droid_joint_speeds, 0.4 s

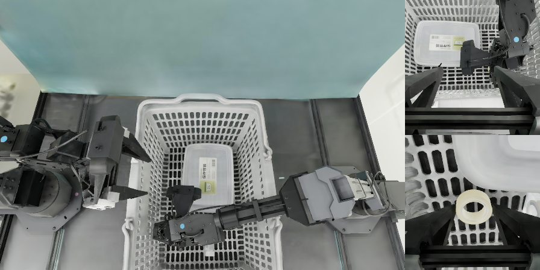R joints 11 42 -24 1 72 104, -111 48 22, -1 -2 -100, -4 -100 2, 42. L joints 0 -29 21 -2 54 0, -10 122 329, -4 -69 -72, -100 1 4, 64. Camera -142 8 840, 40 -2 -92, 0 -100 2

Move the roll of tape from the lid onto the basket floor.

[0.00, 0.01, -0.01, 0.01, 0.02, 0.00, 0.13, 0.00, 0.00, 0.00, 0.00, 0.00, 0.00, 0.00]
